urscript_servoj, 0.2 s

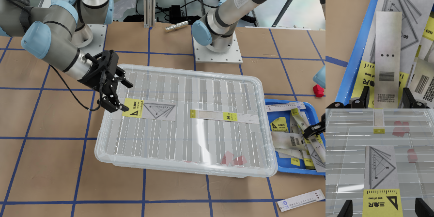R joints 91 -86 113 -123 -49 -82, 498 -60 237, 6 65 -76, 100 -9 0, 87. L joints -48 -119 -101 -48 91 26, 542 687 47, 1 3 -100, 26 -97 -3, 51. Camera 870 7 830, -49 6 -87, 2 100 6
servoj([1.5826, -1.4924, 1.9736, -2.1446, -0.8548, -1.4346]) # right
rq_move(1) # right
servoj([-0.8389, -2.0698, -1.7617, -0.8446, 1.5811, 0.4583]) # left
rq_move(107) # left

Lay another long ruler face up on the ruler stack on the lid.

servoj([1.5723, -1.5217, 1.9448, -2.0818, -0.8530, -1.4467]) # right
rq_move(0) # right
servoj([-0.8377, -2.0714, -1.7662, -0.8386, 1.5811, 0.4594]) # left
rq_move(189) # left
